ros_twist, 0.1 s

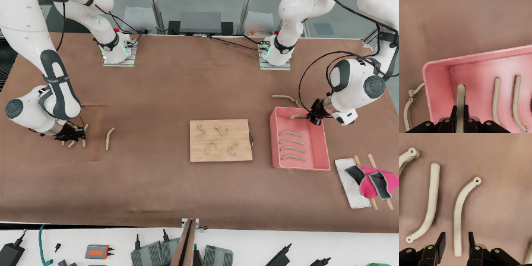R 580 -616 41, 0 0 -100, -32 95 -1, 35. L 470 587 125, -13 6 -99, 97 -21 -14, 12. Camera 839 27 932, -32 0 -95, -1 100 0

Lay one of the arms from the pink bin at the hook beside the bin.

right_twist: {linear: {x: 0.000, y: 0.000, z: 0.000}, angular: {x: 0.00, y: 0.00, z: 0.00}}
right_gripper: {position: 0.035}
left_twist: {linear: {x: -0.116, y: 0.086, z: 0.017}, angular: {x: 0.00, y: -0.06, z: 0.14}}
left_gripper: {position: 0.000}
